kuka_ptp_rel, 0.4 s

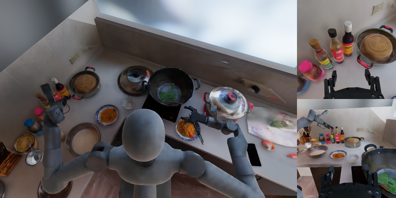R joints -67 65 58 -117 77 -5 66, 294 -216 294, 30 95 0, 95 -30 0, 70. L joints 39 59 -67 -120 -115 57 61, 345 595 262, 67 47 -58, 57 -82 0, 69. Camera -130 -17 1145, 51 3 -86, 7 -100 1

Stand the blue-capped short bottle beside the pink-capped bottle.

R: GRIP(70.4)
L: PTP_REL {A1 5.21, A2 2.57, A3 -2.19, A4 -1.13, A5 -3.26, A6 -4.27, A7 1.89}
L: GRIP(69.9)
